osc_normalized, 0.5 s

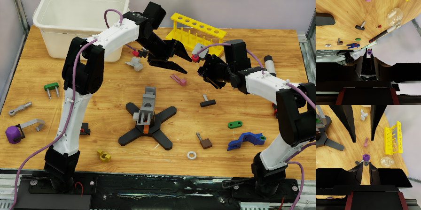R 345 -136 151, 62 58 -53, 79 -46 41, 16. L 368 -59 179, 4 -64 -77, 83 -40 38, 38. Camera -668 0 1199, 64 2 -77, 3 -100 0

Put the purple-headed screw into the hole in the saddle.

[0.001, -0.001, 0.001, 0.003, -0.001, 0.004, 1.00, 0.001, -0.003, -0.001, 0.003, 0.000, -0.004, 0.16]
